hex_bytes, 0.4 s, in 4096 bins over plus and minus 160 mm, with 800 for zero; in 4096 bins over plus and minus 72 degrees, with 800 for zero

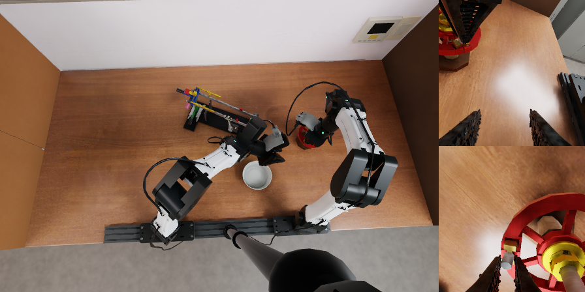R 351 844 300, -14 99 -4, 68 12 72, 10. L 231 813 231, 87 48 -11, 7 -35 -93, 40. Camera 949, 0 95 31, 100 0 0

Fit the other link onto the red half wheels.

8068048028057FD801BD48008008008008008008A5
